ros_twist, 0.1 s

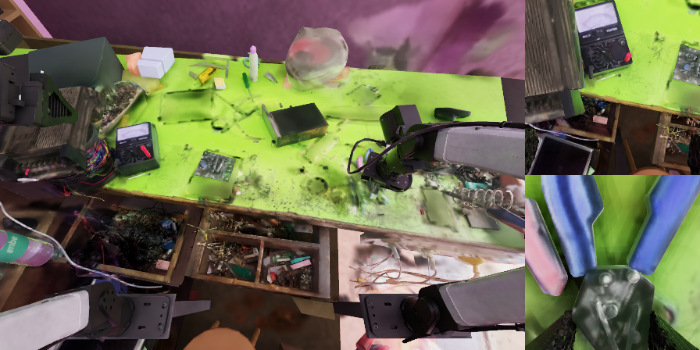R 319 -299 19, 22 -11 -97, -43 -90 0, 47. L 271 353 304, 47 -1 -88, 0 -100 1, 94. Camera 30 16 544, 50 -1 -87, 0 -100 1

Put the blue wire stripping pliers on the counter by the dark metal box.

right_twist: {linear: {x: -0.010, y: 0.070, z: 0.120}, angular: {x: -0.01, y: 0.05, z: -0.36}}
right_gripper: {position: 0.032}
left_twist: {linear: {x: 0.000, y: 0.000, z: 0.000}, angular: {x: 0.00, y: 0.00, z: 0.00}}
left_gripper: {position: 0.094}
